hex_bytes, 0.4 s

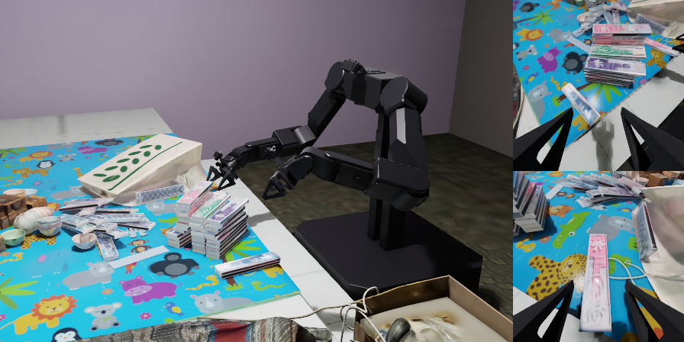R -176 799 2022, -63 56 -54, -67 -3 74, 76. L 40 620 1513, -68 71 20, 28 1 96, 72. Camera 853, 0 34 94, 100 0 0

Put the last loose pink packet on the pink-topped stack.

7B58158317FF80580F39C800800800800800800481
